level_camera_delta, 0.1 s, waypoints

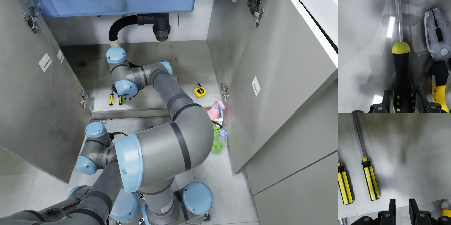R -214 817 625, -3 99 12, 99 5 -14, 21. L -280 991 320, 4 99 -14, 95 1 30, 37. Camera 1007, 0 84 55, 100 0 0

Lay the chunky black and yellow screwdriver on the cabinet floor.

R579505455498537507499 L500499501500500500463
